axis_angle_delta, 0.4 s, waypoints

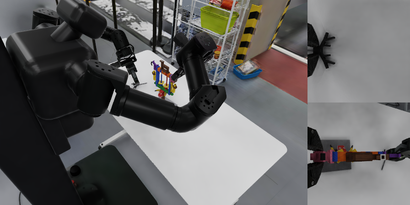R 468 -57 251, -4 50 -86, 100 8 0, 18. L 454 272 15, 25 -8 -96, 31 95 0, 11. Camera -163 -689 924, 45 57 -69, 79 -61 1

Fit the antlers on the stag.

right position: 0.0 0.0 0.0; rotation: 0.27 0.60 0.76 0.1; gripper: 0.0
left position: -0.3 -1.0 13.7; rotation: -0.48 0.60 0.64 24.5; gripper: 0.0
